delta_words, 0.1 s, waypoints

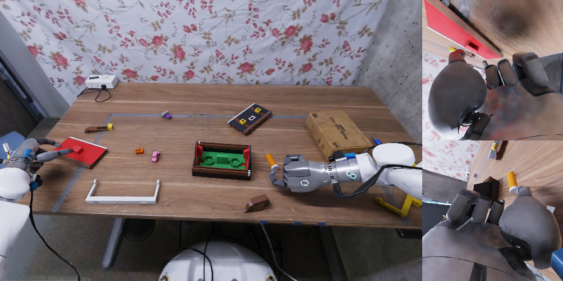R 223 572 410, -23 51 83, 96 0 26, 43, tips -43 -135 237, -42 -188 238, -13 -138 139, 5 -143 129, 24 -149 124. L -519 558 486, 33 76 57, -91 9 41, 52, tips -61 137 227, -61 199 227, -25 148 130, -6 153 123, 13 163 111. Camera 617, -1 73 69, 100 1 0

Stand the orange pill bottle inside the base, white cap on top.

R left 8 down 17 away 20 tipaway 0 open 3t500500500i500500500 L left 1 down 1 cw 1 open 3t500500500i500499500
